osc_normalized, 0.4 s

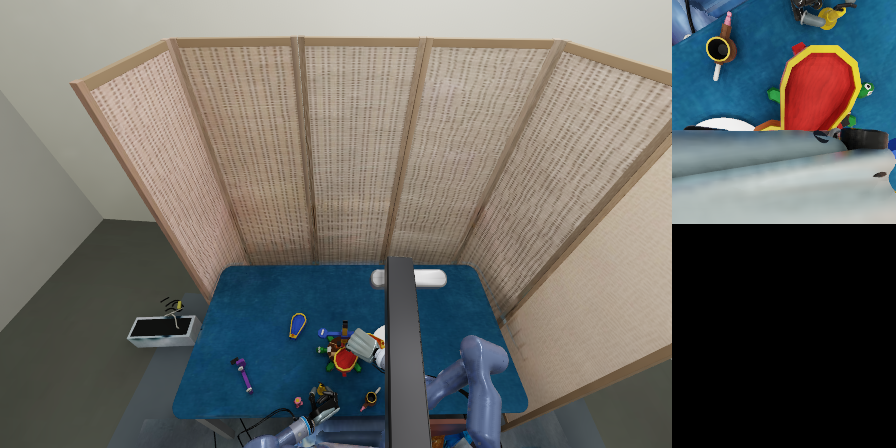R 357 10 213, 4 5 -100, 40 92 7, 13, tips -31 90 126, -30 125 129, -28 83 92, -42 84 79, -72 97 93. L 265 150 38, 91 32 -26, 22 -91 -36, 36, tips 18 77 126, 15 136 127, 15 85 84, 29 85 71, 58 99 87. Camera -56 73 1302, 70 4 -72, 5 -100 0

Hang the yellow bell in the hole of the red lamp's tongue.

[0.000, 0.000, 0.000, 0.000, 0.000, 0.000, 0.61, 0.000, 0.000, 0.000, 0.000, 0.000, 0.000, 0.000, 0.000, 0.000, 0.000, 0.000, 0.000, 0.000, 0.000, 0.000, 0.043, -0.018, -0.002, 0.001, -0.002, -0.005, 0.70, -0.012, 0.044, -0.022, -0.011, -0.073, -0.023, 0.000, 0.000, 0.000, 0.000, 0.000, 0.000, 0.000, 0.000, 0.000]
